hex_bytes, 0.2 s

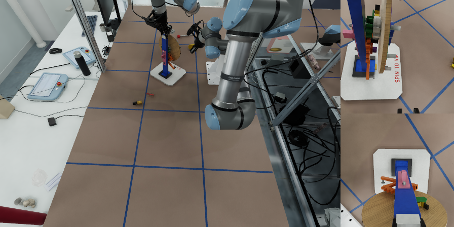R -36 650 1080, 13 97 18, -78 -1 62, 32. L 156 735 1030, -24 85 47, 65 -22 73, 18. Camera 1006, 0 82 57, 100 0 0

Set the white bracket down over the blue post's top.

8008008008008008007EA800800800800800800CB3
